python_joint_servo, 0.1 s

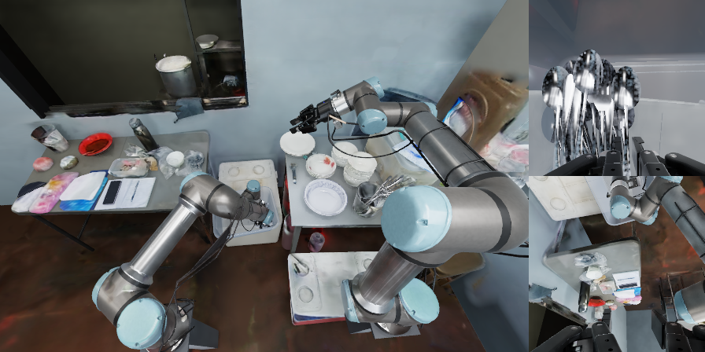R joints 84 -82 90 -104 -35 -82, 600 -107 399, 14 81 -57, -98 18 0, 45. L joints 52 -13 74 -151 -90 -44, 634 72 -338, 0 1 -100, -10 99 1, 14. Camera -97 50 971, 62 -3 -78, -7 -100 -1
right.servo_j([1.467, -1.424, 1.567, -1.822, -0.613, -1.437])
right.gripper.move(0.045)
left.servo_j([0.905, -0.226, 1.294, -2.633, -1.572, -0.766])
left.gripper.move(0.014)

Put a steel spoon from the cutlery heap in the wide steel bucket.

left.servo_j([0.906, -0.219, 1.288, -2.636, -1.572, -0.765])
left.gripper.move(0.015)
